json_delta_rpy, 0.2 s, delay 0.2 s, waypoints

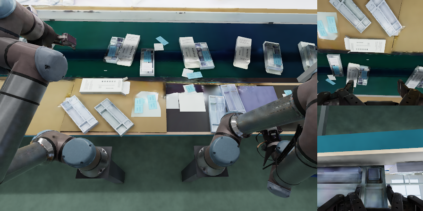R 225 -631 59, 97 -7 -23, 8 100 4, 55. L 375 367 436, 50 0 -86, -2 100 -1, 88. Camera -175 -5 930, 49 -3 -87, -1 -100 2

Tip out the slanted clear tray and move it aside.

{"right": {"position": {"x": -16.0, "y": -1.8, "z": -8.0}, "rotation": {"roll": -0.2, "pitch": -15.5, "yaw": -0.7}, "grip": 0.17}}
